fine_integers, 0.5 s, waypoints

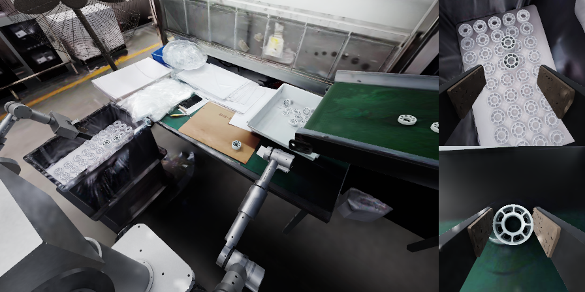R 764 -311 19, 58 -6 -82, -9 -100 1, 46. L 280 585 67, 49 -9 -87, -17 -99 0, 63. Camera 150 -406 814, 51 38 -77, 60 -80 0
76444,-31119,1940,29579,-1225,9416,4587,28005,58470,6658,29827,-2520,7903,6336

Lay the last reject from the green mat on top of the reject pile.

74976,-26131,5091,29818,-131,9480,3154,28108,58386,6896,29825,-2506,7926,6424
